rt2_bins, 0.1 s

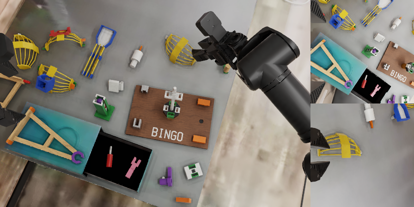R 665 -105 84, 45 34 -83, 74 -67 12, 26. L 435 363 272, 7 -25 -97, -96 -27 0, 108. Camera 154 42 1013, 33 0 -94, -1 -100 0

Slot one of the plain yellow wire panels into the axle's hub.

0 128 129 127 128 128 128 233 128 128 128 128 128 128 0
